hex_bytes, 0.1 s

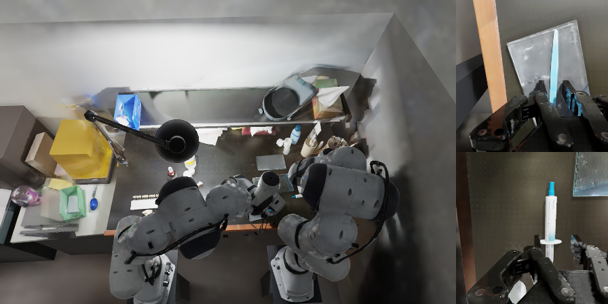R 396 1192 517, 0 100 0, -13 0 99, 44. L 160 1240 437, -1 100 0, -1 0 100, 28. Camera 1259, 0 85 53, 100 0 0

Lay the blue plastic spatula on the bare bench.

8008008008008008008087F87FA7D78087FD804B73
